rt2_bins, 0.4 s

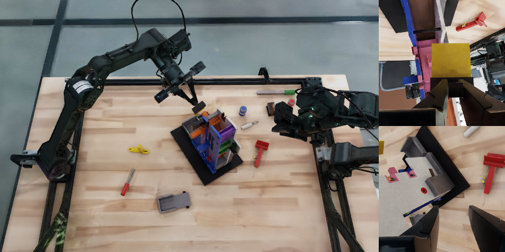R 60 -243 219, 14 57 -81, -16 -79 -59, 28. L 183 5 185, -64 -59 -49, 59 -79 18, 11. Camera -310 11 1041, 43 1 -90, 0 -100 -1

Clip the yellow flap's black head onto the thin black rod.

0 128 128 128 128 128 128 165 126 128 109 139 135 128 255
